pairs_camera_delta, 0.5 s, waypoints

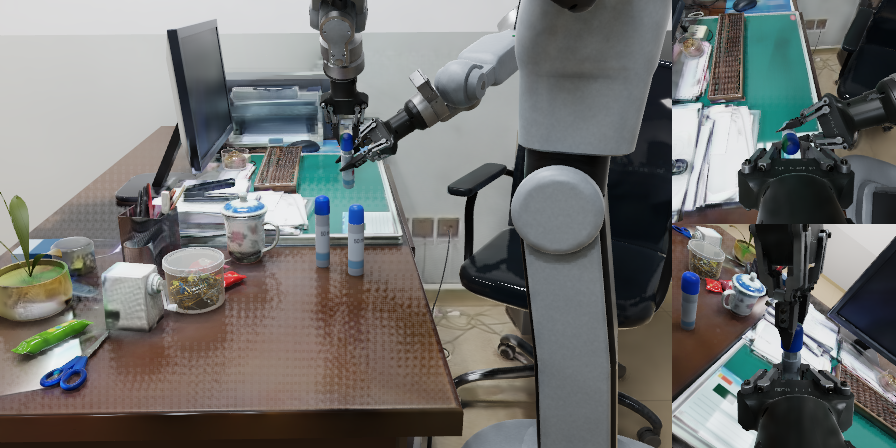R 13 -126 1393, -83 53 15, -35 -71 61, 24. L 21 -169 1349, 5 64 77, 100 2 -9, 27. Camera 488, -1 -94 -34

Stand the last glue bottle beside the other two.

R: position x=+0 y=+0 z=+0 rotation rx=+0.0 ry=+0.0 rz=+0.0 grip=-24 | L: position x=+1 y=+10 z=+12 rotation rx=+0.1 ry=+0.4 rz=+0.5 grip=-27
